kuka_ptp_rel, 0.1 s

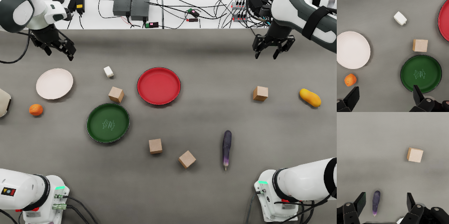R joints 9 -3 0 -110 1 97 14, 484 -433 362, -17 -1 -99, -7 -100 2, 72. L joints -11 -9 -4 -115 1 104 0, 484 398 371, -3 4 -100, -28 -96 -3, 89. Camera -55 -1 1053, 39 -3 -92, -3 -100 2

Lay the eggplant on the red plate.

R: PTP_REL {A1 0.76, A2 -0.81, A3 0.91, A4 -3.30, A5 1.17, A6 1.45, A7 2.21}
R: GRIP(71.8)
L: PTP_REL {A1 -1.54, A2 0.61, A3 -1.27, A4 -1.24, A5 -0.29, A6 1.83, A7 1.20}
